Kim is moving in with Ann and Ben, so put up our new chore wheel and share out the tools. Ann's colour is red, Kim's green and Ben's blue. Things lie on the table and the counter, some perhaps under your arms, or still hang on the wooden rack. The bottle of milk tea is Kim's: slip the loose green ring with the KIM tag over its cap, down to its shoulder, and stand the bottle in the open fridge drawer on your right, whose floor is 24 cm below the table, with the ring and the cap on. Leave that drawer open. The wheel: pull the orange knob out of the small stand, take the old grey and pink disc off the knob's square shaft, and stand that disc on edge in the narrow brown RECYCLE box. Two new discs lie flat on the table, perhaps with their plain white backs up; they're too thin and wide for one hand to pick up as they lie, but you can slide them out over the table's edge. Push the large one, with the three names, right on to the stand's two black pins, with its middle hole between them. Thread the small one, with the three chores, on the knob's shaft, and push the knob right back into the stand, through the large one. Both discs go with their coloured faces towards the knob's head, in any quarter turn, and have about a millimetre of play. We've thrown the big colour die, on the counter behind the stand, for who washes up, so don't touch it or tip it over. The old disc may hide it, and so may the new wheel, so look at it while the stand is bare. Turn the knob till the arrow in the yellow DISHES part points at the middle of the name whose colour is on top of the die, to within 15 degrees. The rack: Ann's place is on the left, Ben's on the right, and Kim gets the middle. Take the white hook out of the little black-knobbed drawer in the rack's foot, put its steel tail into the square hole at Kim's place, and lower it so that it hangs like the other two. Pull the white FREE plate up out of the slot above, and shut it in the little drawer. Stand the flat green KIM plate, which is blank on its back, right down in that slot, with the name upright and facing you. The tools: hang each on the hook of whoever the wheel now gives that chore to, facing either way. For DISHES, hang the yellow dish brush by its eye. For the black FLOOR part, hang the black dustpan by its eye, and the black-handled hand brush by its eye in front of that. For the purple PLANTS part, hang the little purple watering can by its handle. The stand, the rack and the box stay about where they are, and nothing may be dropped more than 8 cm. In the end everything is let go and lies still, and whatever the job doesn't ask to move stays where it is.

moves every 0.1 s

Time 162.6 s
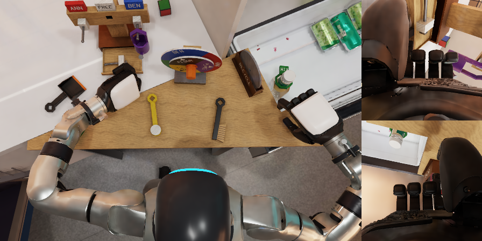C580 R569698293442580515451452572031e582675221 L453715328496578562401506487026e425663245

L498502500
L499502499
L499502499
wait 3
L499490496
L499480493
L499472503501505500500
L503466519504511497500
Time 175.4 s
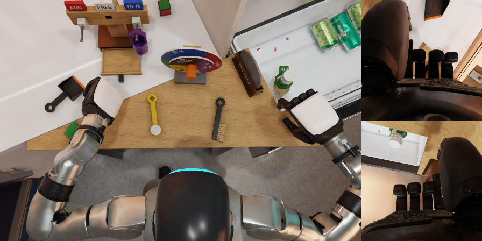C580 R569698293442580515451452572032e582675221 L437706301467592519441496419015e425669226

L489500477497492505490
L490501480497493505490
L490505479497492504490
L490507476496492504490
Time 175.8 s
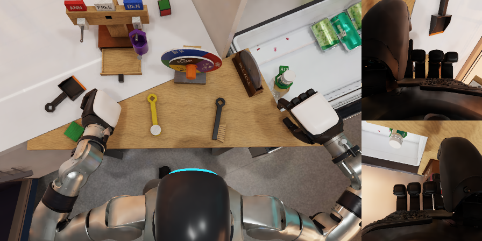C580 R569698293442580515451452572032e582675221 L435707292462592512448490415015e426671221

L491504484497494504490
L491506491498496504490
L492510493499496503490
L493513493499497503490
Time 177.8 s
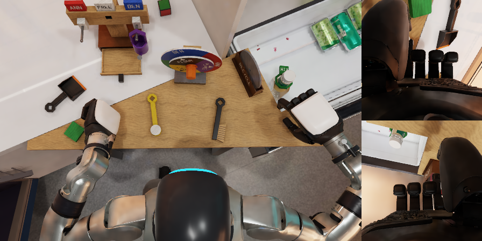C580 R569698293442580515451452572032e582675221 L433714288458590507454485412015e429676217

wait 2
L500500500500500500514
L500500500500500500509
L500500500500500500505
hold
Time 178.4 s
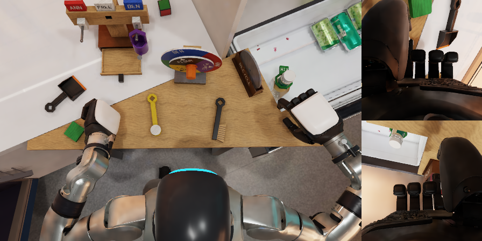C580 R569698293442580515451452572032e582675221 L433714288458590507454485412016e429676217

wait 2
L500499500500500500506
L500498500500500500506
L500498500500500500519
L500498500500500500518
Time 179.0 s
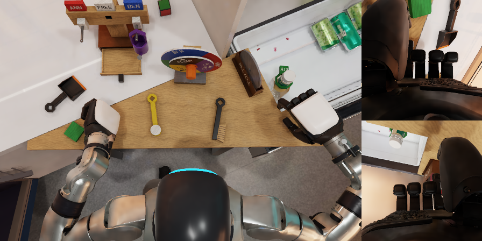C580 R569698293442580515451452572032e582675221 L433714288457590507454485412027e429676217

L501499500500500499511
L501499500500501499505
hold
hold
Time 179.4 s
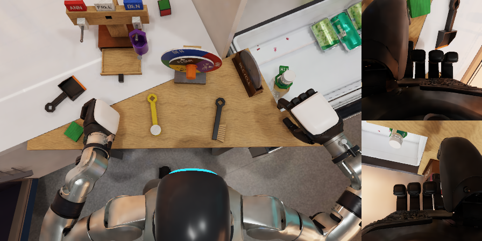C580 R569698293442580515451452572032e582675221 L433713288458590507454486412031e429676217

hold
hold
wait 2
L500487502
L500474504
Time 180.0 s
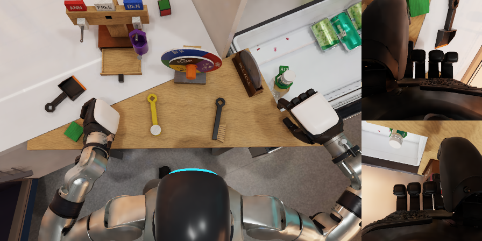C580 R569698293442580515451452572032e582675221 L433711288457590507453485413031e428675218

L500472504504501504500
L500477504508502507500
L499488503512506510500
L495494504514509513500
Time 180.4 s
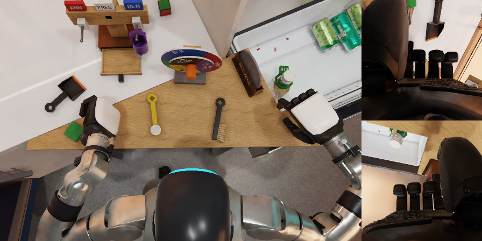C580 R569698293442580515451452572032e582675221 L433705289453586517450489414031e429675216

L495499503513513514496
L497498504512516514500e523518471
L498498503510518513500e523513472
L498500501508519511500
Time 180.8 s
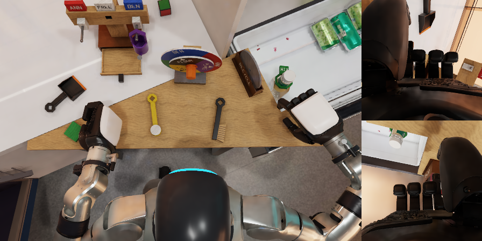C580 R569698293442580515451452572032e582675221 L433705291447576538436493424031e437680206

L499500498506521510500
L498500497506521508500
L498500495505521506500
L497500494505521505500
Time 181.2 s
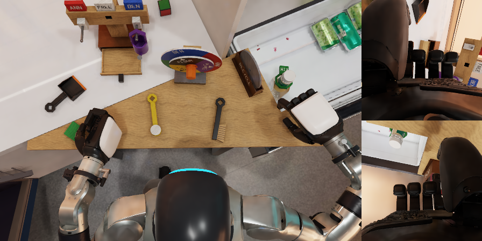C580 R569698293442580515451452572032e582675221 L433705290454569556419493442031e442678198

L498500492505521504500
L496499490506520504500
L498498489506521504500e482433495
L502495491508522502500
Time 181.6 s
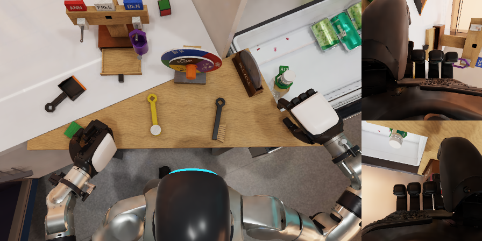C580 R569698293442580515451452572032e582675221 L433706286465566566408488463031e440665195

L500491491511520502500
L497493486510519503500e488476514
L499497482508519505500
L498498481507518505500
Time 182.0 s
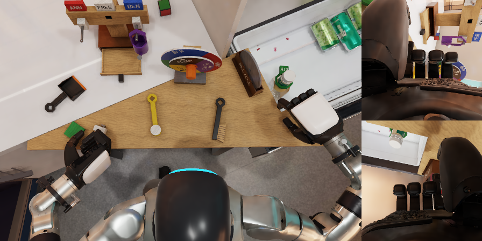C580 R569698293442580515451452572032e582675221 L434704282484556581401486490031e434654200

L500501481505517506500
L501504482503514506500
L501504485503511505500
L500503489502506503500
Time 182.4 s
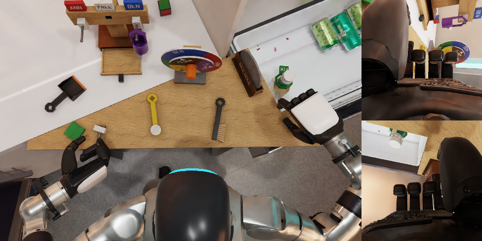C580 R569698293442580515451452572032e582675221 L435704278496552586402479507031e432654203

L499503490501505502500
L501504490500505502500e495495508
L502505490500506503500e494494511
L501503490501506503500
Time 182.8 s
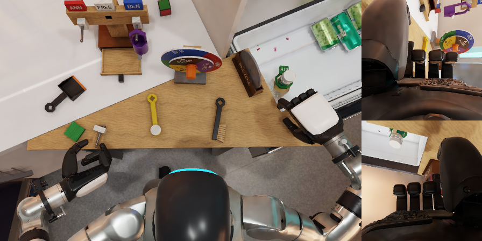C580 R569698293442580515451452572032e582675221 L437705275502551586405475517031e431653206

L498501492502504502500
L498502494
L497502496e499497503
L497502497e499496503
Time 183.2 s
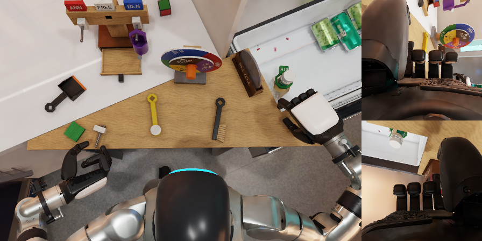C580 R569698293442580515451452572032e582675221 L438705274506550586406473522031e430653207

L497501498500497499500
L495501498500496499500
L496501498499496499500
L497501498499497499500
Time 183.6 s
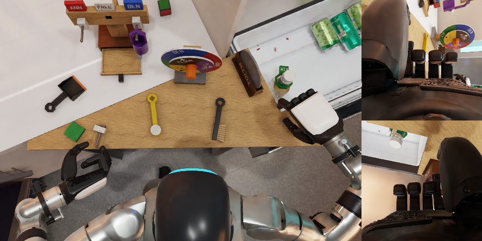C580 R569698293442580515451452572032e582675221 L437705273505550586406473521031e430653208

L498500499
hold
hold
hold
L499507503499501495500
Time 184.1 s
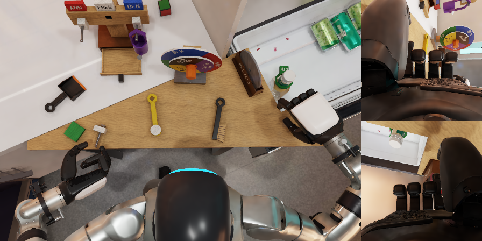C580 R569698293442580515451452572032e582675221 L437705273504550587405474520031e430653208

L498514507498503490500
L497515504497502492500
L497517501495501495500
L498515501496501498500e494505516
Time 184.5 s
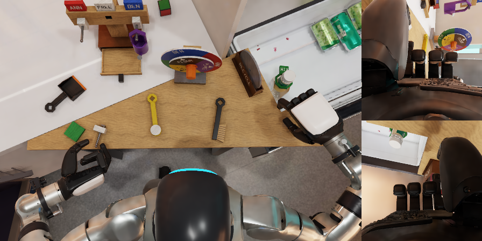C580 R569698293442580515451452572032e582675221 L437709276510550586404482522031e428659211

L499512505e493505518
L498510503
L498509504
L498508505
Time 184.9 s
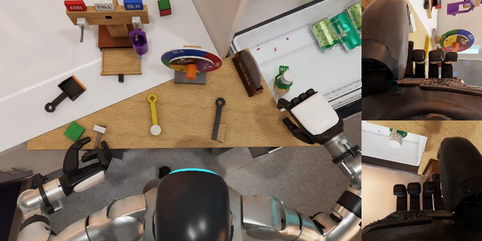C580 R569698293442580515451452572032e582675221 L436712278511550586404484522031e427661215

L498509504
L499508501e497502510
L501508499498501500476e497501510
L500507499499501500477
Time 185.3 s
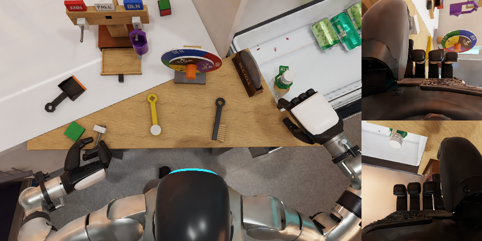C580 R569698293442580515451452572032e582675221 L436714279511550586404484522013e426662217

L499504500500500500492
L499503499
hold
hold
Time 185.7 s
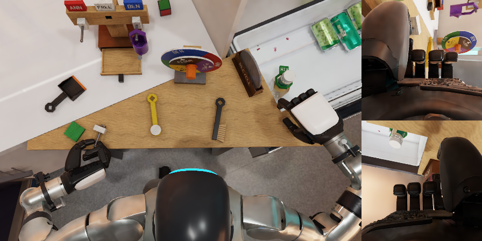C580 R569698293442580515451452572032e582675221 L436715279511550586404485521007e426663217

hold
L500501500500501501494
L500501500500501501494
hold
hold
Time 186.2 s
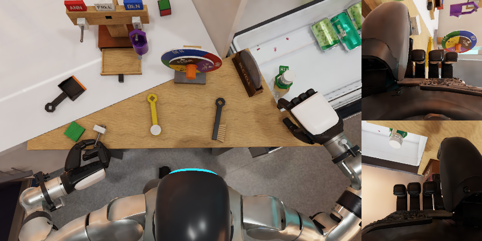C580 R569698293442580515451452572032e582675221 L436715279511550586404484522005e426663217

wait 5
L500486501
L500472501
L503467512503493495499
L506466528510485490499
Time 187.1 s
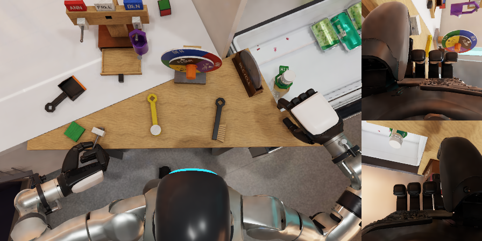C580 R569698293442580515451452572032e582675221 L436710278509554584403486520005e425655219

L508471534512481487499
L508476530510481486499
L507478529509482485499
L507479527508483484499
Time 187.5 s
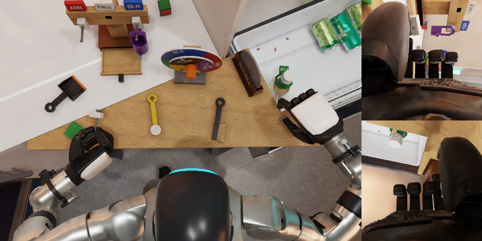C580 R569698293442580515451452572032e582675221 L438703288497544590400500497005e426654219

L508481525506484482499
L508482524505485481499
L507483523504486479499
L507483523504487479500
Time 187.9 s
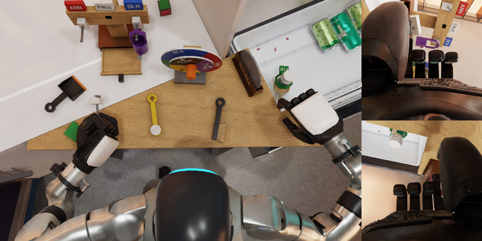C580 R569698293442580515451452572032e582675221 L440698296491540591404521481004e425657219

L507483523504488478500
L508483523503490477500
L508484523502492476500
L509484524502494476500
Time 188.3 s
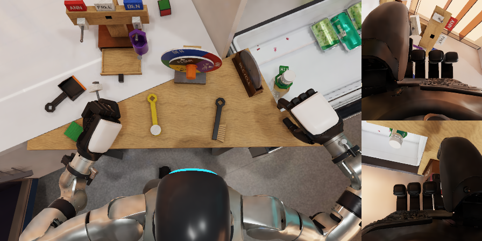C580 R569698293442580515451452572032e582675221 L442693305490540591415545471004e425662219

L509483524502496476500
L509483524502497476500
L509482523502499475500
L510481524502501475500
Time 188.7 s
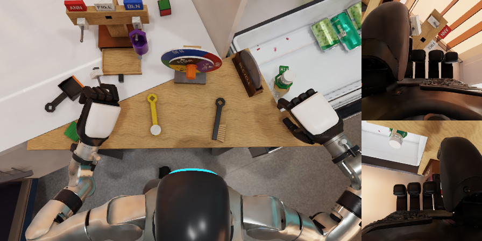C580 R569698293442580515451452572032e582675221 L444689313497540592432566469004e425668222

L510481524502503476500
L511479524502505476500
L509479524502507477500
L509478524503508477500
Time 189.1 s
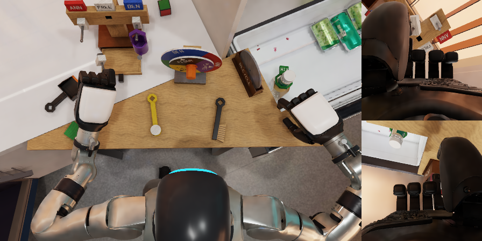C580 R569698293442580515451452572032e582675221 L447686322513539591451583472004e426672227

L508477524504510478500
L508477523504511478500
L508478523503513479500
L508477523503514480500
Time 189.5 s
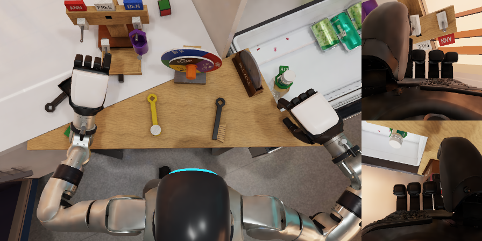C580 R569698293442580515451452572032e582675221 L449681331533532589470593478004e426676234

L507477522504515482500
L506478520504515483500
L503483512504510488500
L501487505503505493500
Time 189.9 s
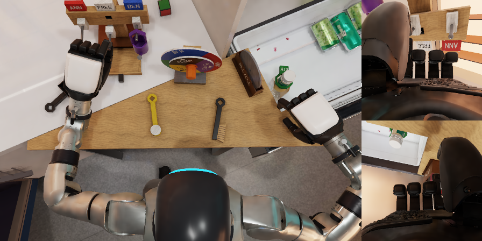C580 R569698293442580515451452572032e582675221 L452679337550526583482597481004e428678242

L500486501504501497500
L501482501505500497500
L501480501505500498500
L501480501505500498500
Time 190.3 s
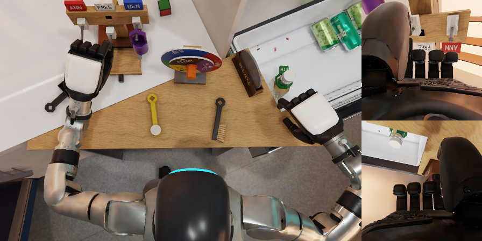C580 R569698293442580515451452572032e582675221 L452679337551525583483597482004e428678242

L500483501505500498500
L498488501503499499500
L499493500
L500497500
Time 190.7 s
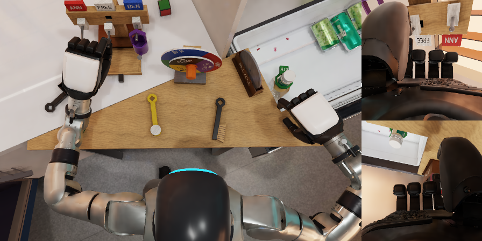C580 R569698293442580515451452572033e582675221 L452675337551521584485598485004e428678242

hold
L499503500
L499502500
L499502500
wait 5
L500498503
